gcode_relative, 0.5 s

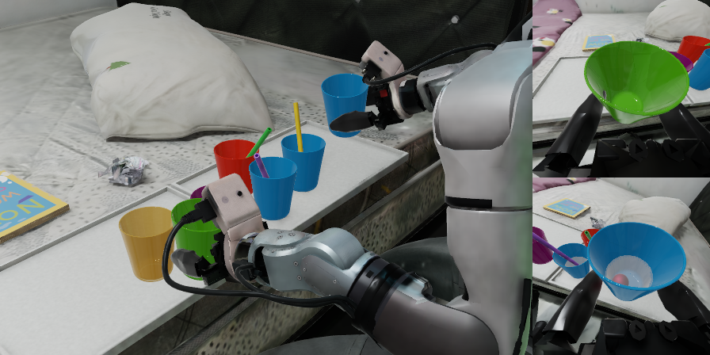R 336 -127 160, 89 19 -41, 29 -94 19, 63. L 293 212 93, 93 -6 -37, -7 -100 -1, 63. Camera -181 583 513, 61 -63 -48, -71 -70 0

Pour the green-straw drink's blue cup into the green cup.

T1 G91 G1 X-1.8 Y63.5 Z25.9 A-8.2 B-2.0 C17.7 S46.6
T2 G91 G1 X-6.9 Y-67.2 Z5.6 A-0.2 B-1.3 C-15.8 S46.8
